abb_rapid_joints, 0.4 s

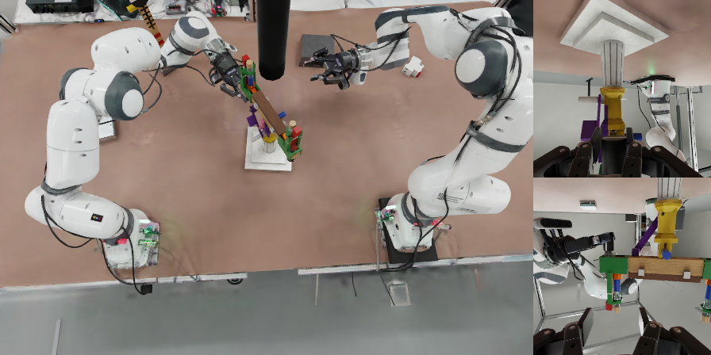R joints -16 30 25 -118 79 87 35, 460 -172 294, -30 94 15, -95 -30 -3, 54. L joints -19 52 -11 -72 -53 79 -49, 424 44 212, -81 -53 -26, 55 -83 0, 28. Camera -177 11 1164, 29 -1 -96, -6 -100 0
T_ROB_R: MoveAbsJ [-15.5,30.0,25.5,-118.3,79.1,87.5,34.5], vmax, fine, tool0;
T_ROB_R: g_MoveTo 53.7;
T_ROB_L: MoveAbsJ [-18.9,52.3,-11.3,-72.5,-52.9,79.5,-49.1], vmax, fine, tool0;
T_ROB_L: g_MoveTo 28.0;

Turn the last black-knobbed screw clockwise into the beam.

T_ROB_R: g_MoveTo 54.2;
T_ROB_L: MoveAbsJ [-15.8,31.4,-11.2,-107.7,-71.0,102.0,-41.2], vmax, fine, tool0;
T_ROB_L: g_MoveTo 0.0;
